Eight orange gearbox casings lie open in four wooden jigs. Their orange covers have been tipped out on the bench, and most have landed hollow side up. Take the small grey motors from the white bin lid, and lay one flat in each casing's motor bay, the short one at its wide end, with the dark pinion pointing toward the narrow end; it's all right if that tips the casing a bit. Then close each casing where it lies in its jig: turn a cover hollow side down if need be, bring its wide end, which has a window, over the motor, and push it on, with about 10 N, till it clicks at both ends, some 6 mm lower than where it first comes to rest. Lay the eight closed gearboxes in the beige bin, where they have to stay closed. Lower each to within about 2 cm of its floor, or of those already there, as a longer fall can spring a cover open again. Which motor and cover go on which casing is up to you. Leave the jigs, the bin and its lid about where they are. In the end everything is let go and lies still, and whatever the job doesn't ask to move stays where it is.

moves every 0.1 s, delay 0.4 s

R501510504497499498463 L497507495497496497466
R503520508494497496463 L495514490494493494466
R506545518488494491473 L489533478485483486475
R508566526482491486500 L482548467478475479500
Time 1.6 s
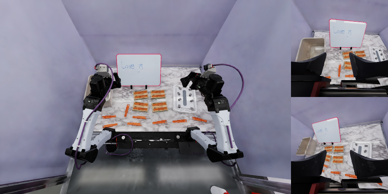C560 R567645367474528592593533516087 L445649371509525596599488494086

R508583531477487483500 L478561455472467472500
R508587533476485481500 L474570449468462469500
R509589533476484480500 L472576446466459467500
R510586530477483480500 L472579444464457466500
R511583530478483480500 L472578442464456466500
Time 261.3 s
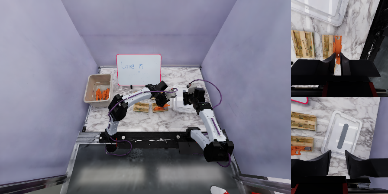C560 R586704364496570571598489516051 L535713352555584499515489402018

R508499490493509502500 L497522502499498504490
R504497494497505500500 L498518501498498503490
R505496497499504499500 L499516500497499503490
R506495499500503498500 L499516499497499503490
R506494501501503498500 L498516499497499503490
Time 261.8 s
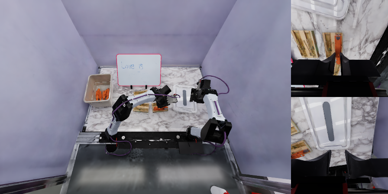C560 R598708361507590543598501482051 L534721354544590506510502401018

R506495502 L499513499497499502490
R504496501 L499508499
R502498500 L500502499
hold
hold
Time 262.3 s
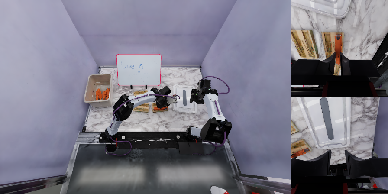C560 R598708359508591540598501479051 L533723354543590506510502401018

hold
L500500499
L500501499
L501502499499499499490
L502503499
L503503499500499498490
L503502499
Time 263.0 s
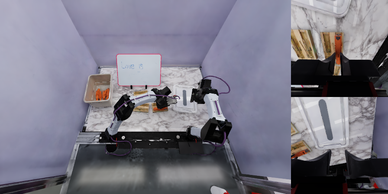C560 R600707359510591540597499478051 L533725354541591505510501401018

L502501500
L502498500
L502497501
L502497500
L501497500
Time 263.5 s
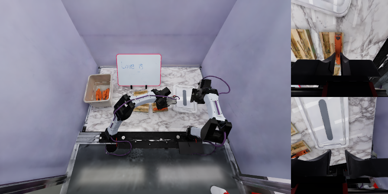C560 R600707359510591540597499478051 L533727354542591506512501401018

L501497500
L501498500
L501498500
L501498499
L501498500
L501498500
L500498500
L500498500
hold
L500498500
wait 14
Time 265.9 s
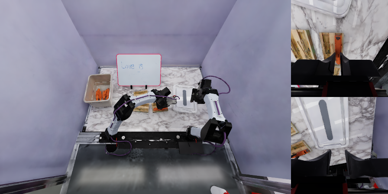C560 R600707359510591541597499478051 L534727354543590506512501401018

L500501500
L501502500
L501504500
L501506500
L500509500
L500510500
L498512499499500502490
L497514498498500503490
L494517497498500504490
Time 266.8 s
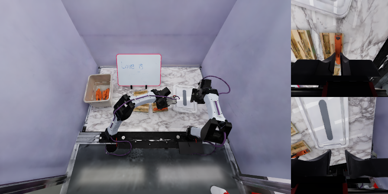C560 R600707359510591541597499478051 L534727354543590506512501401018

L492521496497500505490
L490525495497500506490
L488528494496500508490
L486532492495500509490
L484535492495500510490
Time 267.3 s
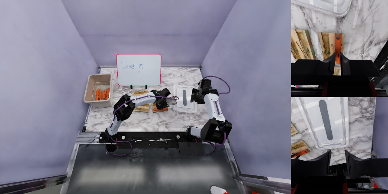C560 R600707359510591541597499478051 L534728354543590506512501401018

L484534492495500510490
L483535492495500511490
L483535492494500511490
L483535492495500511490
L483535492495500511490
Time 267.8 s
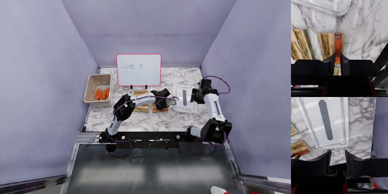C560 R600707359510591541597499478051 L533730353543590506512501401018

L484535491495500511490
L483535492495500511490
L483535492495500511490
L483535492495500511490
L483535492495500511490
L486530493495500509490
L488526494496500508490
L492520496497500506490
L495514497498500504490
L498508499499500503490
L502502501500501501490
L504497502500501500490
L506493504501501498490
L506491503
L506490503
L506483503
L506476503
L506466503
L504458503
L492454503500498499490
L481454504500495500490
L458459509499488501490
L440462516499481502490
L424468523499475502490
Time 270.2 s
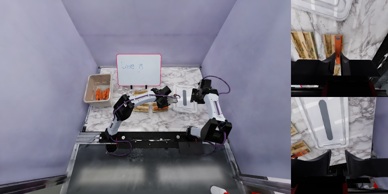C560 R600707359510591541597499478051 L535722355545589507512502401018

L414475523498473504490
L413479523498472504490
L415482523498472505490
L415483522497472505490
L414483521497473505490
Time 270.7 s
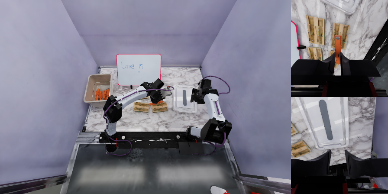C560 R600707359510591541597499478051 L519705359546587515529501404018

L414483520497473505490
L413484518496473505490
L415483517495474505490
L416481518495474505490
L417477520497474504490
